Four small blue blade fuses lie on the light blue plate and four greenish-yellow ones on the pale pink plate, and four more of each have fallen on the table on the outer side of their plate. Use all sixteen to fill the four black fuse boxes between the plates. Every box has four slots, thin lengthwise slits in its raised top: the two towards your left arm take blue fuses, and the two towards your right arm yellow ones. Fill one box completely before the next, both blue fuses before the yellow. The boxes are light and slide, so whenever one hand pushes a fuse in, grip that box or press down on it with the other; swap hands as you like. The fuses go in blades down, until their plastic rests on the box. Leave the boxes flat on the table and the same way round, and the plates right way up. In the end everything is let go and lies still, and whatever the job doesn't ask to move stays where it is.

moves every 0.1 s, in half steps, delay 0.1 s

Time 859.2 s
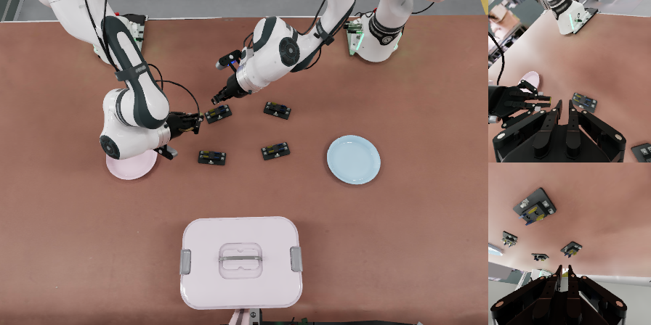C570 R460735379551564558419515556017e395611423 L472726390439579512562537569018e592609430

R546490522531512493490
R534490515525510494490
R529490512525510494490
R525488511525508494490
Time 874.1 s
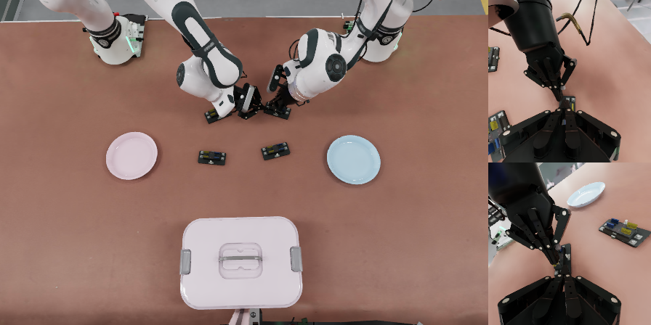C570 R518754396576565505469543415000e417618434 L522749399458587524534491594003e603602434

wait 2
R500504502 L502502502
R503508503 L502506502
R503514503 L502506502
R503518503 L502508502
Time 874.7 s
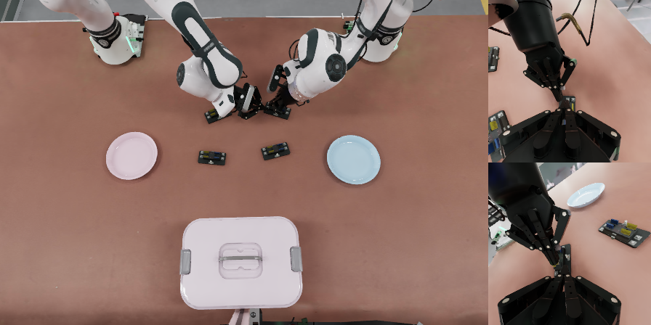C570 R518755396576565505469542415000e417619434 L522749399458587524534490594003e603602434

R502518502 L502508500
R502518500 L502508498
R502514500 L500508498
R502512500 L499506496
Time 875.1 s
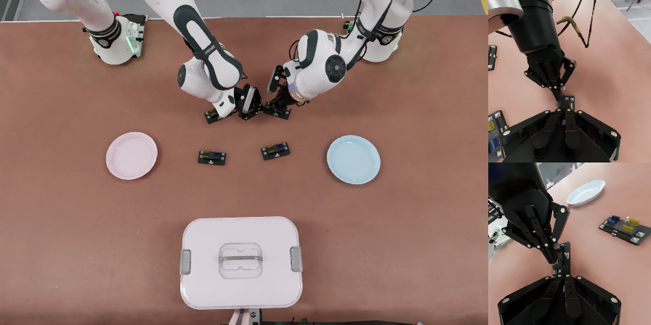C570 R518757397575565505469542415000e418620434 L522750400458587525534490594003e603602433

R502508500 L499506496
R502508500 L499506496
R500508500 L501506496
R500508502 L501506494
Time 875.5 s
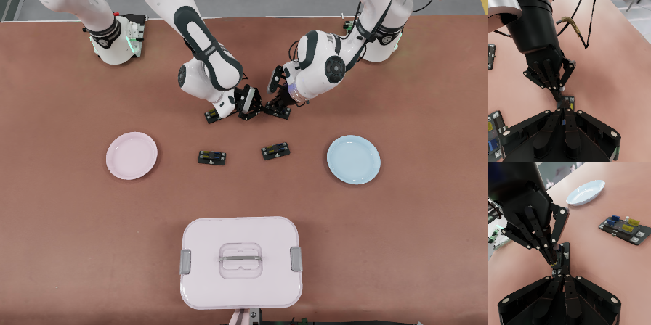C570 R518757396576565504469542415000e418620434 L522751400458587525534489594003e603603433

R500506502 L501506494
R500506502 L499506494
R500506502 L501506494
R500506502 L499506494
R500504502 L499506494
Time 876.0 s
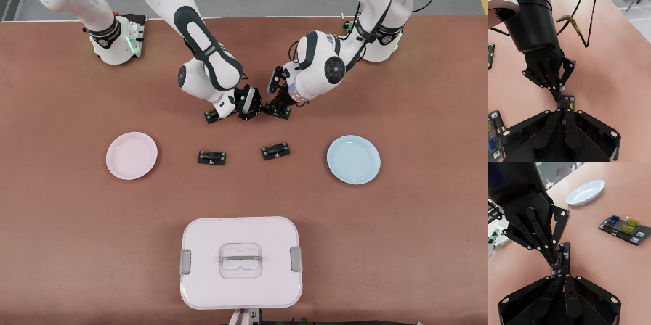C570 R518757396576565504469542415000e418620434 L522751400459587525533489594003e602603432

R500504502 L499504494
L498504492
L498504490
L496504491
L496504491
L501504494
L503506497
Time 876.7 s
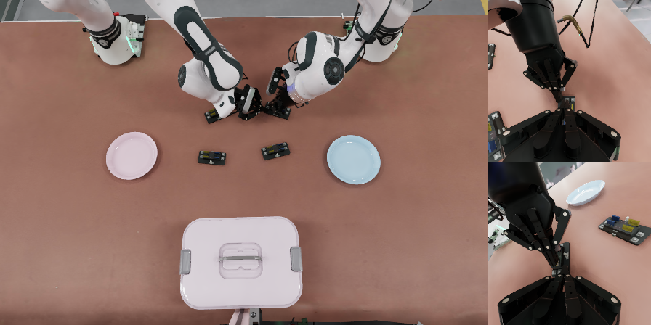C570 R518757396576565504469542415000e418620434 L521752399458587525533489594003e602603432

L506506499
L506508501
L506510501
L506512499
L506514499
L503514497
L503514497
L503514497
L503514497
L503514497
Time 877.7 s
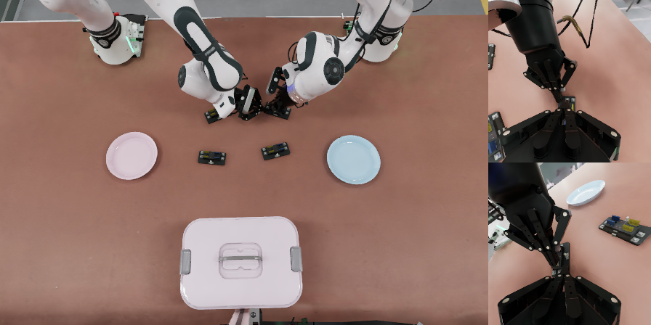C570 R518757396576565505469542415000e418620434 L521752399458587525534489593003e602603432

L505514497
L506514499
L506514499
L506514499
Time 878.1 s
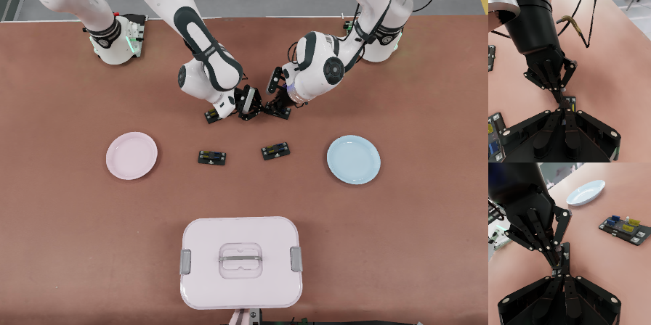C570 R518757396576565505469542415000e418620434 L521752399458587524535491593003e602603432

L506514499
L506514499
L506514499
L506514499
L506514499
L506500501
L507488503
L507484503
L507480503
L509474502
L508470500
L508474500
L508476500
L507478503
L507480503
L505480503
L505480503
L505480503
L505480503
L505480503
L505480503
L507482503
L508486506
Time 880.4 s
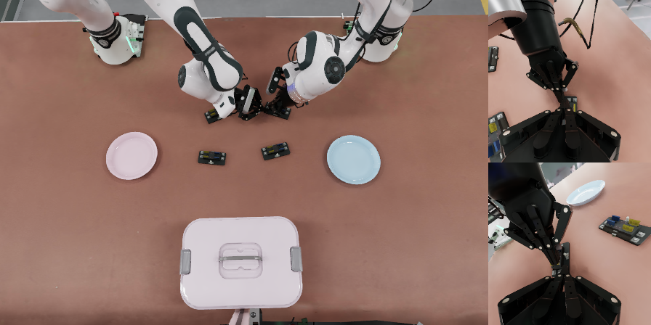C570 R518757396576565505469542415000e418620434 L521751398458587524534491594003e603603432

L508492508
L508496508
L506500507
L505500505
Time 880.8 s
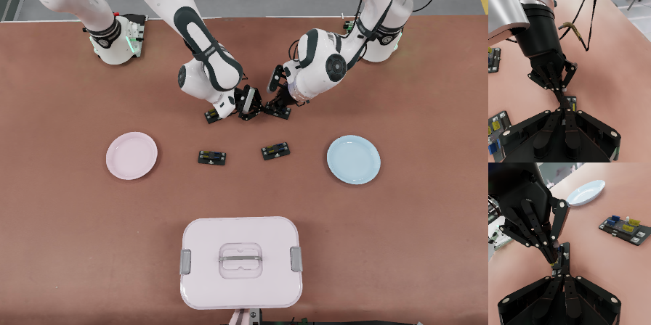C570 R518757396576565505469542415000e418620434 L521749398458587523534492594003e603602434

L503500503
L503500503
L503500503
L503500503
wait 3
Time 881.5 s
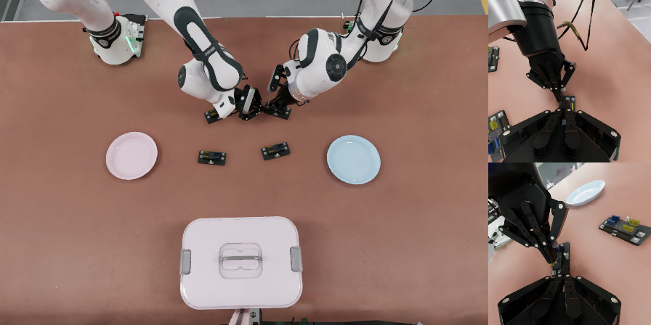C570 R518757396576565505469542415000e418620434 L522749399458587524534491594003e603602434

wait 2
L500504500
R500504502 L502508502
R500504502 L500510502
R500504502 L500510500
R500504502 L498510498
R500504502 L498512498
R500504502 L498512498
R500504502 L497514497
R500504502 L495514497
R500504502 L495514495
R500504502 L495516495
R500504502 L495516495
R500504502 L493518495
